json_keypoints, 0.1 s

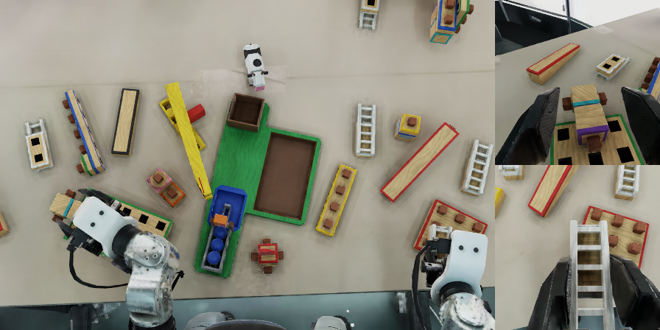R 203 -299 79, 71 -13 -70, -18 -98 0, 31. L 280 273 101, 52 82 -24, 84 -54 -1, 53. Camera 78 5 928, 31 -1 -95, -2 -100 0
{"right": {"points": [118.5, -283.5, 162.8, 207.8, -273.8, 79.3, 198.7, -324.2, 79.4]}, "left": {"points": [217.4, 174.7, 130.2, 310.6, 253.3, 100.9, 249.3, 292.6, 101.7]}}

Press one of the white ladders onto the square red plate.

{"right": {"points": [113.7, -277.8, 162.2, 197.5, -298.2, 78.2, 190.5, -317.0, 78.1]}, "left": {"points": [217.3, 174.7, 130.1, 310.8, 253.2, 100.8, 248.8, 292.8, 101.6]}}
